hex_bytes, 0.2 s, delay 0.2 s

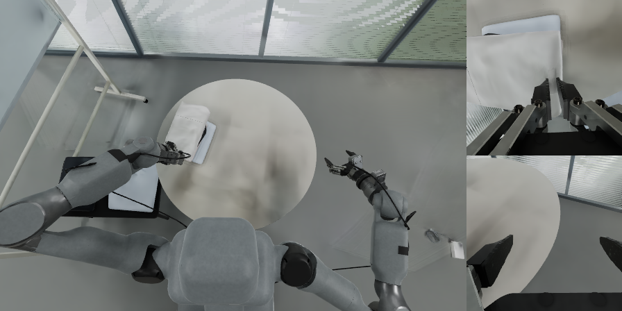R 450 1022 342, -28 58 77, 94 0 35, 100. L -233 1043 352, 10 94 32, -29 34 -89, 9. Camera 1186, 1 95 31, 100 -1 0

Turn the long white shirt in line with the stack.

80080080080080080000080D7FF7EA8008008008DF
